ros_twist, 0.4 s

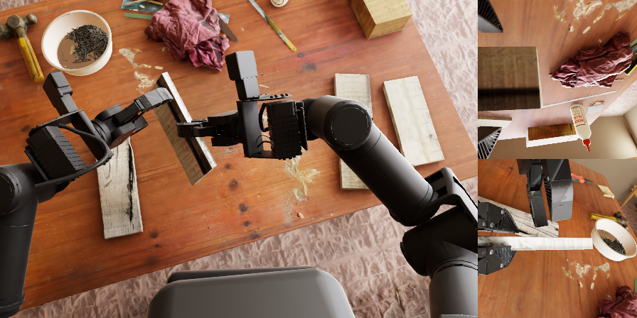R 415 115 152, 23 73 -64, 44 -66 -61, 17. L 465 170 150, 61 -55 -58, 18 -61 77, 108. Camera 150 -1 868, 27 2 -96, 0 -100 -2

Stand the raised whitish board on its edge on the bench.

right_twist: {linear: {x: -0.040, y: -0.046, z: -0.012}, angular: {x: -0.14, y: -0.22, z: 0.43}}
right_gripper: {position: 0.000}
left_twist: {linear: {x: -0.022, y: 0.102, z: 0.059}, angular: {x: -0.01, y: 0.00, z: -0.01}}
left_gripper: {position: 0.108}
